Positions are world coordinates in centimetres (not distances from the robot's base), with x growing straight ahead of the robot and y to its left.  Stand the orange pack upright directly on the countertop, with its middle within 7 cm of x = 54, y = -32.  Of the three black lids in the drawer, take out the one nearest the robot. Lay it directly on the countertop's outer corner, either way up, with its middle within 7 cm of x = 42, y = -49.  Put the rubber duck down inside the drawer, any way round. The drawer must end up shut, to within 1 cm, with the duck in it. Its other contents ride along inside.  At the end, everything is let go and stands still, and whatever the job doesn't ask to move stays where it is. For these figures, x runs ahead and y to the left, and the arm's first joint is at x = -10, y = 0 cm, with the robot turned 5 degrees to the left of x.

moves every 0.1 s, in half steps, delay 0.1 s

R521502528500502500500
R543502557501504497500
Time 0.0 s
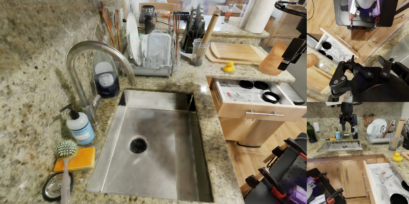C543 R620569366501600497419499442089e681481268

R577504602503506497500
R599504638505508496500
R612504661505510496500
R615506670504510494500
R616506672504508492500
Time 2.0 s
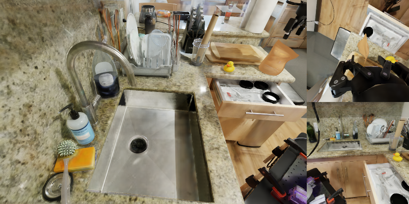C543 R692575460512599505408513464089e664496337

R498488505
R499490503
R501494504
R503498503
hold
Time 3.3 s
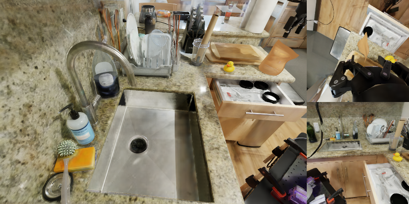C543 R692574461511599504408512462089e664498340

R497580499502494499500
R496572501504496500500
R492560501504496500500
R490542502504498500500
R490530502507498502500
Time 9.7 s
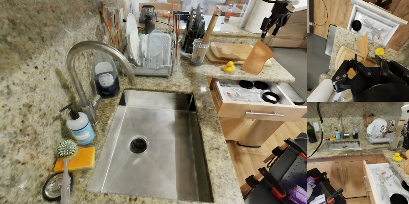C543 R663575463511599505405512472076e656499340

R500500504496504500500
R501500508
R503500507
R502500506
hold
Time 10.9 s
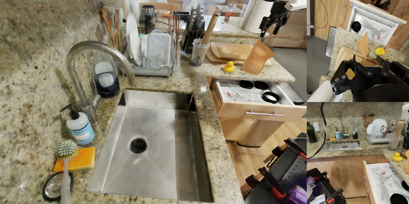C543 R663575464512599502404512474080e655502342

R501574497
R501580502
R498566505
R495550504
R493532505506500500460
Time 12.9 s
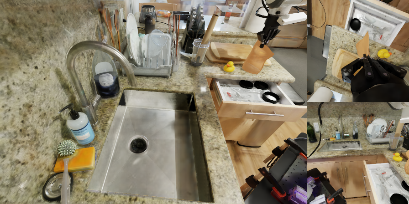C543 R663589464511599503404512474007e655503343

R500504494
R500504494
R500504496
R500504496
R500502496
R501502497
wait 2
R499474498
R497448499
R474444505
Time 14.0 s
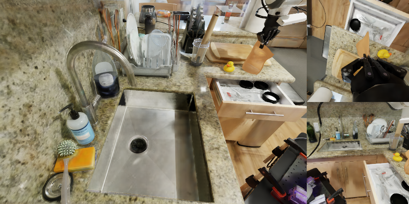C543 R663590464511599503404512474007e654503343

R456442519
R457462527
R466484530
R487498528
R502504529
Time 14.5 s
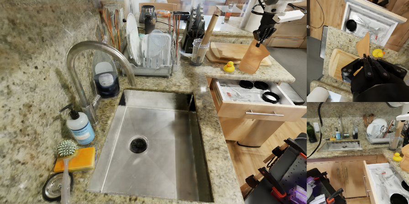C543 R655588462510599501404510474007e653503343

R508498531
R508492533506500498493
R508492533506500498493
R508492533506500498493
R508492533506500498494
R508492533506500498494
R509492531506498498540
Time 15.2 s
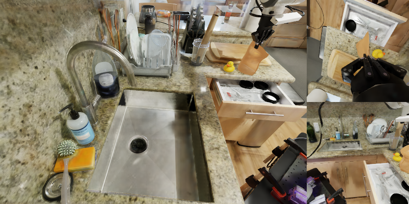C543 R655590463511599500404510474006e653504344

R508492527506498498540
R505492519504498499540
R502488512504498499540
R500486506502498499540
R500488500500498500540
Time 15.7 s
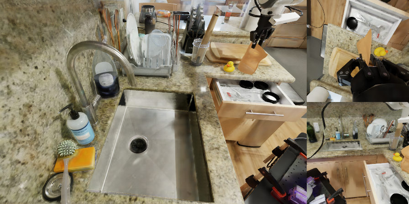C543 R656590466512599502404512475043e652506346

R500494496500498500531
R499498492498498501521
R499500492498498501511
R499500492
R499500492
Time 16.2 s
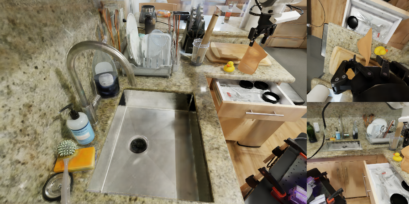C543 R656589467512599503404512474079e653506346

R499500492
R499500492
R499500492
R499500492
R499498492
R499498492
R498496494
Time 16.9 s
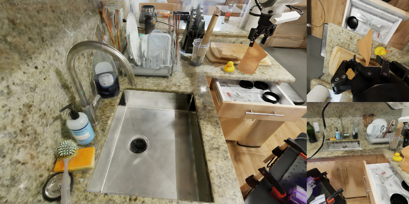C543 R656589467512599502404512474079e653506346

R498496494
R499496496
hold
hold
hold
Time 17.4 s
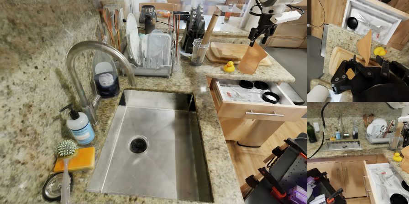C543 R656589466512599502404512474079e653505345

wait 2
R500470500
R500440500
R510416481503504501500
R522402466503506501500
R545430426503510503500
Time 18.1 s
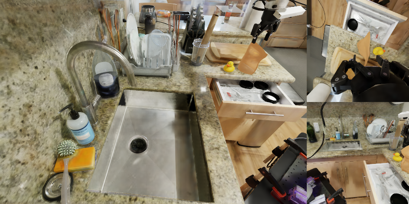C543 R656582465511599502404511474079e654502342

R563462389505514502500
R579498357506516504500
R582518343508520505500
R576550343511522507500
R572572349513522506500
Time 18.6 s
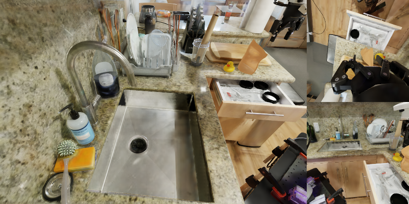C543 R670576445508600502402508483079e660489326

R556608381515522505489
R546634412515522505489
R531652456514520503483
R522662490514518503492
R515666518514518503486
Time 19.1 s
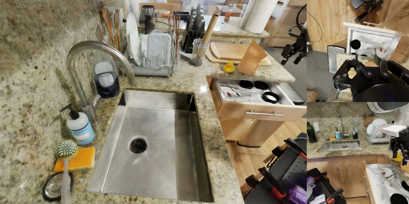C543 R680599424504600506400504495062e666483314

R519672538511518502493
R520674548511516500486
R520676554511514500492
R519650551509510501490
R516624549508508499500
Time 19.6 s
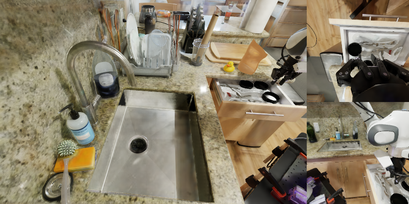C543 R682630424501600510400501506043e662490328

R512574549508506499500
R508538548508504499500
R502512546507502502500
R501502542507500502500
R501502538507500502500
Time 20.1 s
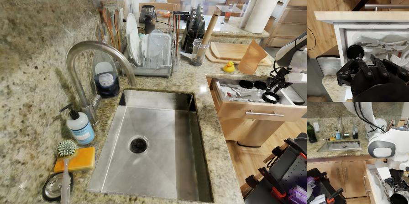C543 R684642426502599510400501509040e661497338

R502504533505500502500
R504506526
R503508520
R502508512
R500506504
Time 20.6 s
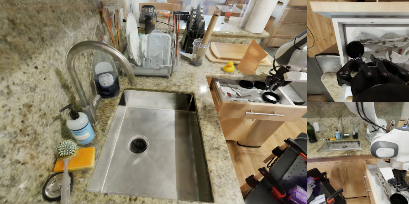C543 R684642430501599512400500509040e662498339

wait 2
R499496498
R499494498
R499496498
R500496496
R500496496
R500496496
R500496496
R500526500
R500556504
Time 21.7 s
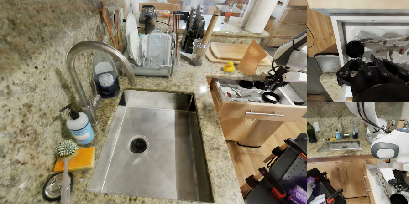C543 R684643431501599513400500509040e662500341

R500576506
R501590508
R502580510
R503566514
R501546515
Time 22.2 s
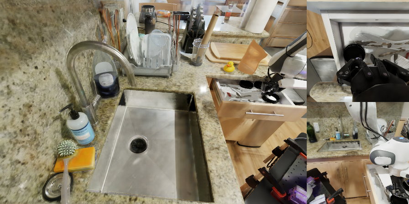C543 R684653430501599512400500509040e662504346

R501532515
R500520513
R500514511
R499512509
R499512509
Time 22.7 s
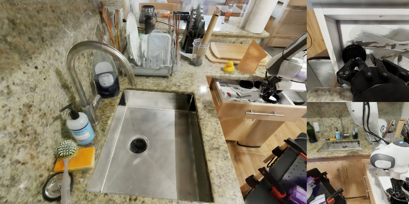C543 R684657430501599512400500509040e662508349

R500512506502500499460
R501510504502500499460
R501508502500500500463
R500502500500500500473
R500498500500500500484
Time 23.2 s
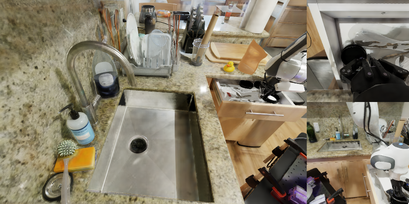C543 R684659431501599513400500509013e663509350

R500496500500500500492
R499498498500500500493
R499498498500500500493
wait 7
R499466496
R497432493
R505380485
R513338472
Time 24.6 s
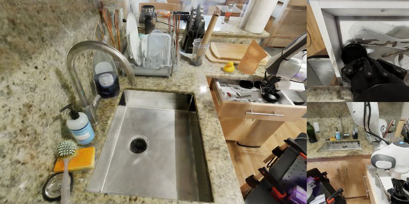C543 R684655433502599515400500509008e663507347

R519310459
R520298450494502500493
R522312462493502503493
R524332478493504503493
R530384529494504500493
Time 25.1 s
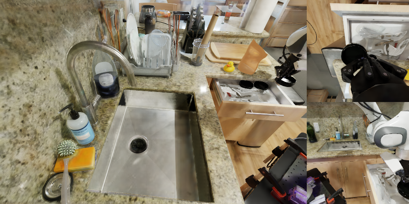C543 R689622433501599516400500508008e664492332

R536428578493504498493
R541480626492504496493
R545520658492502495493
R541564649492502495493
R531596629490502497493
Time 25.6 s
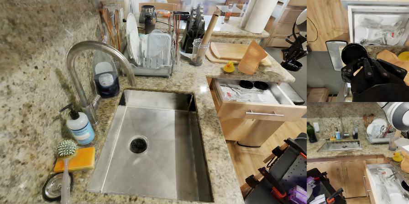C543 R694608449500599517400499509008e666493333

R522602588490500497493
R515590556491500499493
R508564531494500500493
R503542520
R503524514
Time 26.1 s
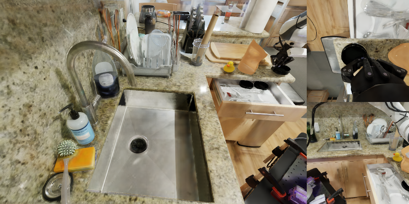C543 R697624461501599514400500509008e666507349

R502514510
R503508507
R503508507
R503506507
R503508507
R503508507497500499535
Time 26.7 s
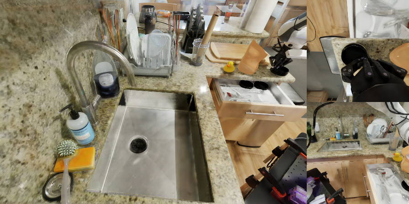C543 R697626462501599514400500509008e666509350

R502508506497500499535
R504506505497500499533
R503506501497500499523
R502502499498500501513
hold
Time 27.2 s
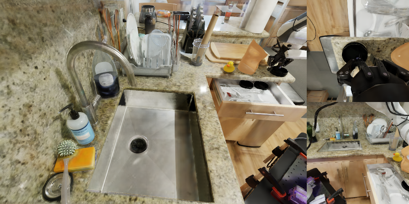C543 R698627463502599514400500509041e666510351

R499498496
R499498496
R499498496
hold
hold
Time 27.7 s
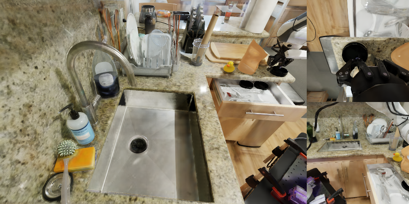C543 R698627463501599513400500509043e666510351

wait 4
R500466494
R501436491
R502410465
R505398440
R506418386
R502444339
R491466305
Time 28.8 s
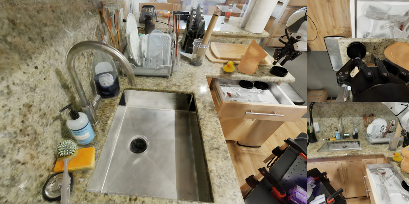C543 R699614457500599513400499509043e667501343

R484474292
R452476304503502497505
R424476321506502498505
R376478369506502500513
R343480412507502502509
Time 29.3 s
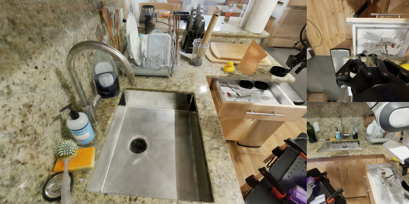C543 R694610426502600510400501508049e667486321

R323484455509502501517
R317488485509502501509
R322492503508504499516
R327496512506504500509
R333496527506512498518
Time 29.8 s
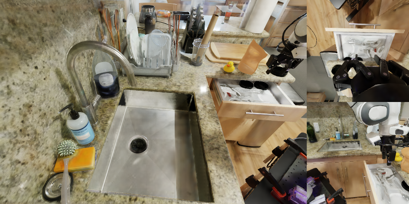C543 R660607418501599511400500507069e664482310

R338494546506518498513
R364498587503540497513
R387506621501558497507
R432512656499574496505
R461516675498584494500
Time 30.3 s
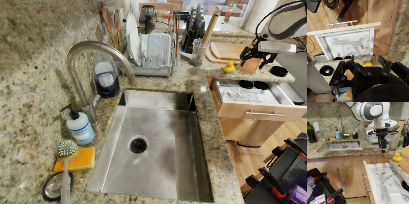C543 R631603428502599513404498526089e656485316

R481520682499590496500
R488520684499592496500
R489520658499578496500
R488518633499562498500
R487516590499540498500
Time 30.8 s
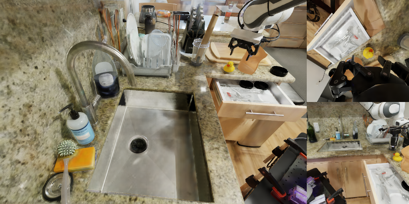C543 R629604455509599509430500571089e645499336

R489512555499522498500
R490508531501512497500
R492504518502508499500
R493504511500506500500
R495504508
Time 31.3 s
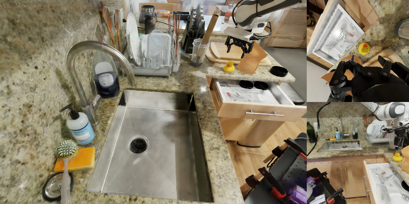C543 R628605463511599508438500579089e643508344

R496506506
R495506504
R496504501
hold
hold
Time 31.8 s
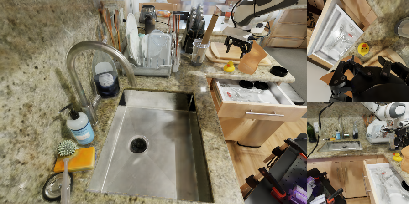C543 R627606464511599507440501580089e642510345

hold
hold
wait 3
R497528497
R497556497
R497574497
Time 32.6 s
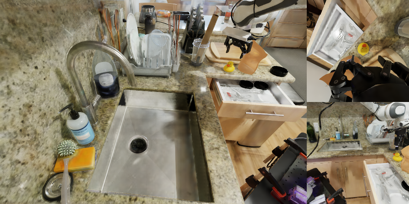C543 R627607464511599507440501580089e641510345

R496580501
R493568505
R491552505
R491534505505500502500
R491522505506500504500
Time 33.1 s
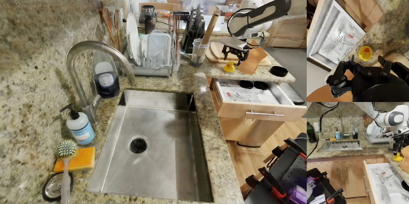C543 R628618463512599505440503580089e640514348

R491514505506500504460
R493510505506500504460
R493508505505500502460
R495508504505500502460
R495508504505500502460
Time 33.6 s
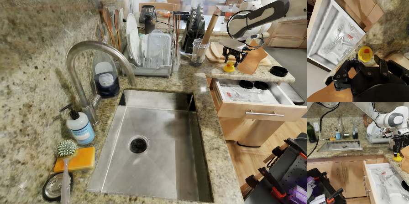C543 R628620463512599505440503580060e639515348

R495508504505500502460
R494508502505500502460
R496506500503500501466
R497502497501498502476
R497504497501498502477
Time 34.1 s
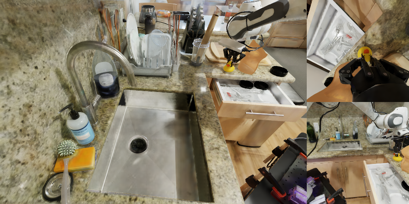C543 R627620464511599507441501580024e639515348

R497502497501498502477
R497502497500498500477
R497502499
hold
hold
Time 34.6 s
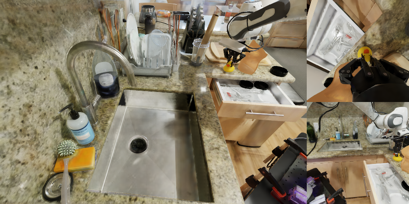C543 R627620464511599508441500580024e640514348

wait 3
R499474492
R500446487
R501434452
R510426417
R517440368
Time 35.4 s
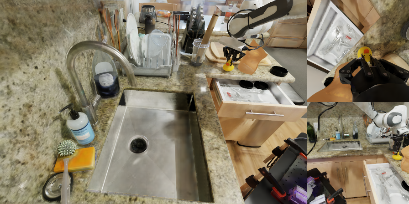C543 R625617462509599508440499580023e640511345

R520456332
R546474314499494496490
R572488311499486498490
R620500342499472498490
R656508375500458500490
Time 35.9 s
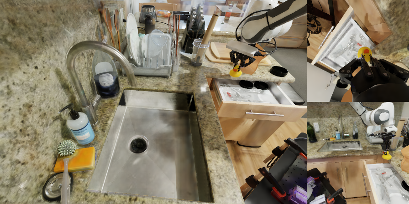C543 R627614437510599508435500576023e645494329

R683516418500446500490
R693520451500440500490
R695522474500438500490
R689522487500436500490
R680530494501438502490
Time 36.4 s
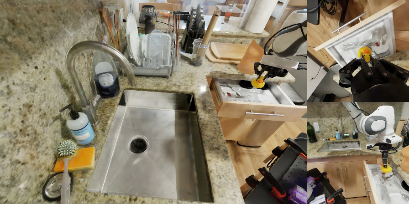C543 R658621423507599511412501548023e657487322

R673536501501438502490
R652566518501446502490
R635594535500454500490
R595610548499470498490
R566616561499482498490
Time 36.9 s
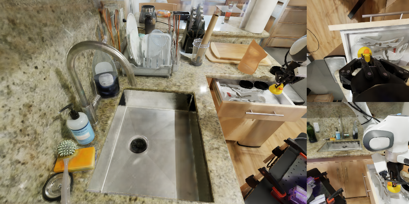C543 R687631421502599513401500515023e666490328

R538598561500492500490
R523580555
R521554545
R522536537
R525520531
